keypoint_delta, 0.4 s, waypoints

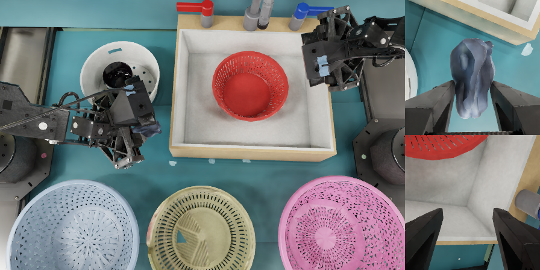R 243 529 334, -28 87 41, -26 -48 84, 44. L -131 570 173, 40 89 23, 37 7 -93, 30. Camera 677, 0 96 28, 100 0 0

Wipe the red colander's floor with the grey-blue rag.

R518473550481494512517488524 L486560479495492544512496486
